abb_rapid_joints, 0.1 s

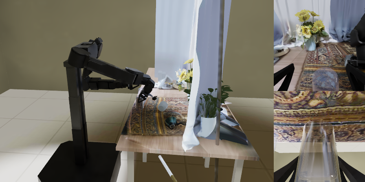R joints -67 -9 99 -49 -112 -60 83, 396 79 67, -54 4 -84, -7 -100 0, 62. L joints -18 -10 -10 114 2 15 -1, 372 215 174, 100 4 9, 5 -100 -5, 99. Camera 558 -1765 825, -9 93 -34, 100 10 0
T_ROB_R: MoveAbsJ [-66.6,-9.2,99.4,-48.6,-111.6,-60.1,82.9], vmax, fine, tool0;
T_ROB_R: g_MoveTo 61.6;
T_ROB_L: MoveAbsJ [-17.7,-9.9,-9.6,113.9,2.4,15.4,-0.7], vmax, fine, tool0;
T_ROB_L: g_MoveTo 98.9;

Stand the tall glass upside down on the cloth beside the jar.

T_ROB_R: MoveAbsJ [-66.4,-9.4,99.7,-47.1,-111.1,-60.2,82.4], vmax, fine, tool0;
T_ROB_R: g_MoveTo 43.5;
T_ROB_L: g_MoveTo 99.8;
